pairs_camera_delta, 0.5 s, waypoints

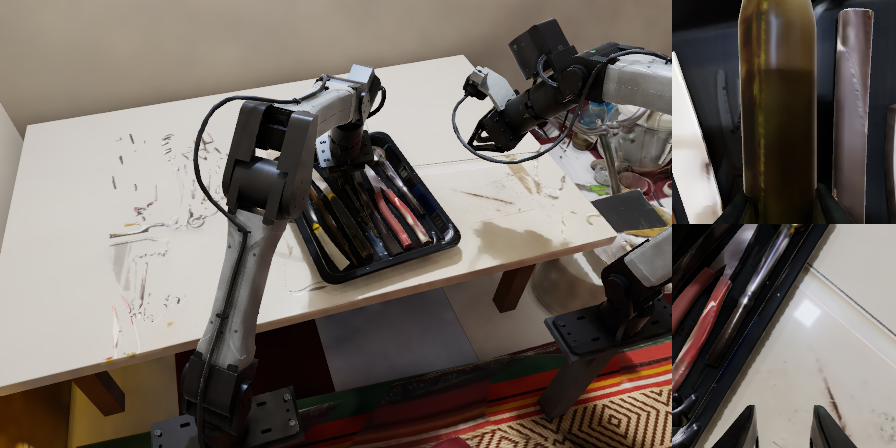R 248 -147 889, -46 27 85, 62 -59 52, 24. L 12 -110 1023, -4 36 93, 98 -17 11, 24. Camera 743, -1 -67 -75

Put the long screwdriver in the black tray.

R: position x=+0 y=+0 z=+0 rotation rx=-0.1 ry=+0.0 rz=+0.0 grip=-1 | L: position x=+0 y=+14 z=+12 rotation rx=-1.8 ry=-0.4 rz=+0.6 grip=-18
